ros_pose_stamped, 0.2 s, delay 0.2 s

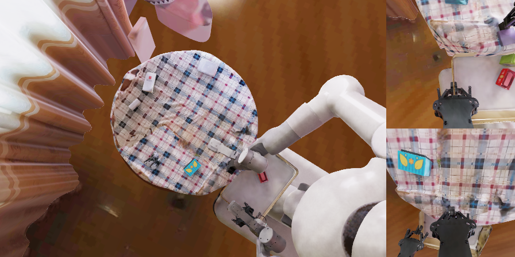R 281 -10 17, 17 13 -98, 8 -99 -12, 0. L 145 136 -23, 46 -4 -89, -10 -100 0, 3. Camera 397 72 1423, 6 -9 -99, -85 -53 -1
right_pose: {position: {x: 0.2810, y: -0.0099, z: 0.0171}, orientation: {x: -0.993, y: -0.034, z: -0.090, w: 0.063}}
right_gripper: {position: 0.0000}
left_pose: {position: {x: 0.1448, y: 0.1359, z: -0.0229}, orientation: {x: 0.970, y: -0.047, z: 0.236, w: 0.011}}
left_gripper: {position: 0.0034}

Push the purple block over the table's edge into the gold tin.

right_pose: {position: {x: 0.2263, y: -0.0125, z: 0.0172}, orientation: {x: -0.994, y: -0.016, z: -0.082, w: 0.068}}
left_pose: {position: {x: 0.1445, y: 0.1360, z: -0.0230}, orientation: {x: 0.971, y: -0.047, z: 0.236, w: 0.011}}
left_gripper: {position: 0.0000}
